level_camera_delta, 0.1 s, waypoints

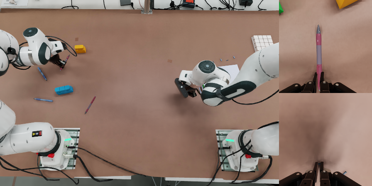R 308 1026 354, 0 100 0, -42 0 91, 8. L -527 1023 535, 0 100 0, 94 0 -35, 9. Camera 1038, 0 95 32, 100 0 0

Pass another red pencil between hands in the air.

R519466502500500500492 L500449500500500500491
